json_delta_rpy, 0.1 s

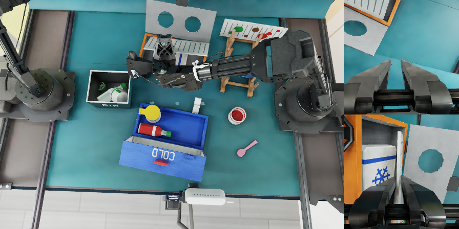R 169 44 90, 81 8 -58, 58 3 81, 4. L 297 161 232, -20 -6 -98, -27 96 -1, 15. Camera -277 6 836, 27 0 -96, 4 -100 1

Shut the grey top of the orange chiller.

{"right": {"position": {"x": -0.1, "y": 0.2, "z": -2.1}, "rotation": {"roll": 0.4, "pitch": 0.0, "yaw": 0.2}, "grip": 0.00}}
